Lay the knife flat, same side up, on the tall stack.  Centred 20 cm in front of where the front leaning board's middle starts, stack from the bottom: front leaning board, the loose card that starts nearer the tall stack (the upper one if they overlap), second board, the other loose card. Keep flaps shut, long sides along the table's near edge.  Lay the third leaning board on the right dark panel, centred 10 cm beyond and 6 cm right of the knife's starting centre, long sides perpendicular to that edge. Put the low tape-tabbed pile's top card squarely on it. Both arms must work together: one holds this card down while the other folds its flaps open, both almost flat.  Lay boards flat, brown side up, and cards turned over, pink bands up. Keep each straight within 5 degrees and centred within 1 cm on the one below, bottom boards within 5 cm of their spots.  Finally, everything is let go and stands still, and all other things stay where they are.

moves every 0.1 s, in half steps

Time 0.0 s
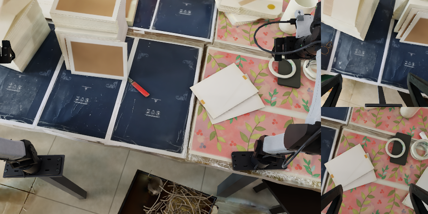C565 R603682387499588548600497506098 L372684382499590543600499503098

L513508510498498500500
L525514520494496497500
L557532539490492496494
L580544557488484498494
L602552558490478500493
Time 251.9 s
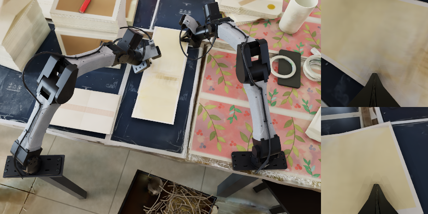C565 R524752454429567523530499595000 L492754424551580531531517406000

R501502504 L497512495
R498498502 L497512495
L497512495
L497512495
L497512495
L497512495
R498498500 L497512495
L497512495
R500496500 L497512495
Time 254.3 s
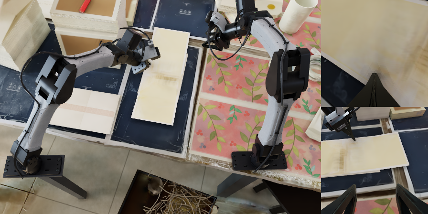C565 R546718427428566520527500596063 L490753422550582529531515406000

R553442367501492504516 L488312510516500476500
R537456392501494504513 L487276508521498469514
R525468415503494505506 L483252503524496463508
R512482447501494504500 L470268483517490466518
R506492462 L461298462509484471512
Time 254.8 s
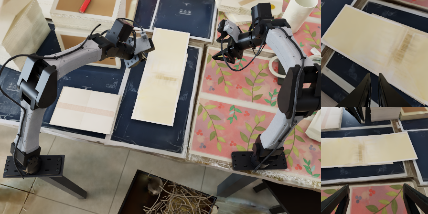C565 R552712412426565518524500597079 L485731415554579529532513406017

R502494474 L456332443502480474525
R502494476 L454348432500480476519
R504496476 L451360426500478476527
R504496476 L451364424502478476519
R503492482 L453376424504478476525
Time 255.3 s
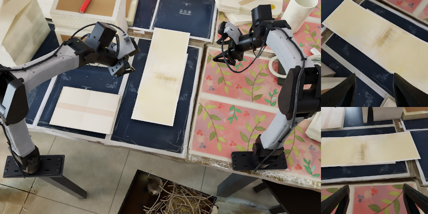C565 R552712410426565517523500597079 L473719398554580527542502409061

R502492490 L452386428504478476517
R501496494 L463400450505480479514
L475410468507482481507
L489420490511486481500
L496424501513490484500
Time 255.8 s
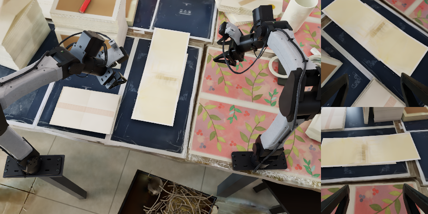C565 R553711409425564518523500597079 L466715387554580527550496413079

L500424510515492484500
L502420512517494484500
L504420511517494484500
L504420511517494484500
L504426511516496486500
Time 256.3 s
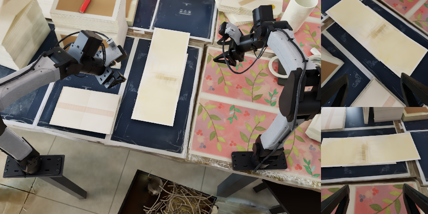C565 R553711409425564517523500597079 L465712387555578530552497414079

L506442511514498488500
L508460511509500491500
L505480507505500495500
L503490505
L502496502
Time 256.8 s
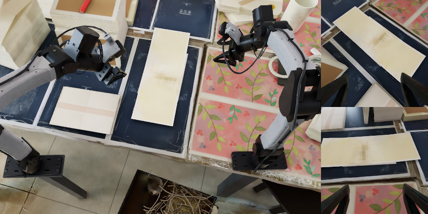C565 R553711409425564517523500597079 L466706388558574534552499415079

L502496502
L502496502
hold
hold
hold
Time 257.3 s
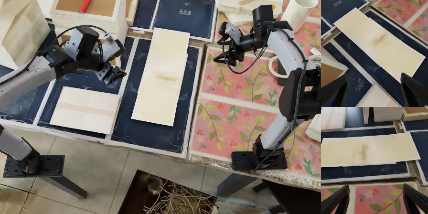C565 R553711409425564517523500597079 L466705388558574534552499415079

hold
hold
hold
hold
hold
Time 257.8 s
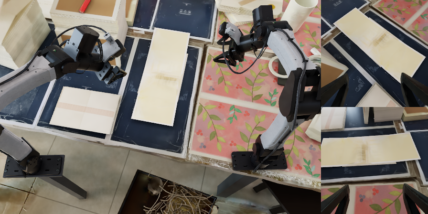C565 R553711409425564517523500597079 L466705388558574534552499415079

hold
hold
hold
hold
hold
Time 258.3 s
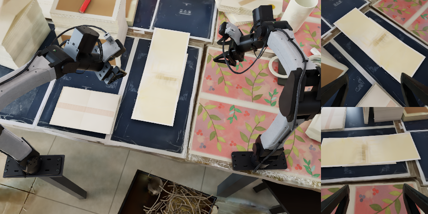C565 R553711409425564517523500597079 L466705388558574534552499415079

done
